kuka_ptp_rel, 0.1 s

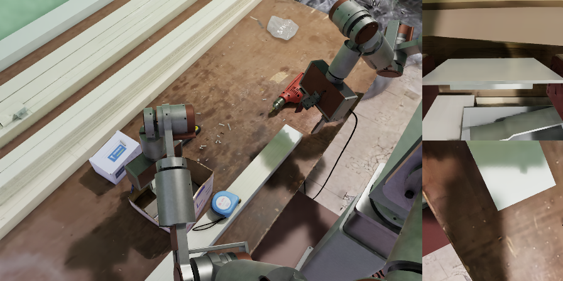R joints 130 -77 -125 -117 47 122 -3, 292 -158 129, 12 22 -97, 89 -46 0, 78. L joints -118 -92 132 -85 -14 102 -37, 544 230 47, 10 -2 -99, -12 -99 0, 57. Camera 141 504 914, 35 -45 -82, -79 -61 0

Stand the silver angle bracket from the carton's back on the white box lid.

R: GRIP(76.2)
L: PTP_REL {A1 -0.26, A2 -0.01, A3 -0.03, A4 -0.58, A5 -0.18, A6 0.80, A7 -0.20}
L: GRIP(16.8)
